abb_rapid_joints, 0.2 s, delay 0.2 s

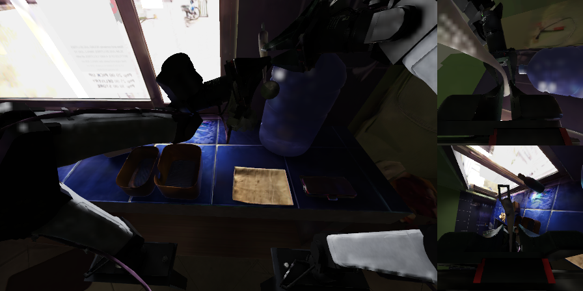R joints 5 76 94 -35 -40 47, 336 -97 432, 68 69 -23, 23 -50 -83, 36. L joints -35 86 59 53 48 85, 308 -85 417, 8 -95 29, 27 -26 -93, 12. Camera -81 0 555, 69 5 -72, 5 -100 -2
T_ROB_R: MoveAbsJ [4.5,76.3,94.0,-35.0,-39.8,47.5], vmax, fine, tool0;
T_ROB_R: g_MoveTo 35.7;
T_ROB_L: MoveAbsJ [-34.7,86.4,58.9,52.7,47.6,85.0], vmax, fine, tool0;
T_ROB_L: g_MoveTo 12.2;

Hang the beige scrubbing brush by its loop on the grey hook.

T_ROB_R: MoveAbsJ [7.4,78.0,94.3,-33.2,-36.0,48.4], vmax, fine, tool0;
T_ROB_R: g_MoveTo 34.6;
T_ROB_L: g_MoveTo 0.0;
